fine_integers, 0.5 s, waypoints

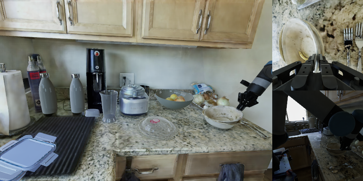R 519 -241 121, 18 37 -91, -38 -83 -41, 9. Camera 106 666 431, 87 -41 -29, -41 -91 5
51859,-24118,12050,-26609,5869,-1374,876

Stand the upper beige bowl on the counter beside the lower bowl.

51928,-24171,12276,-26643,5859,-1425,848
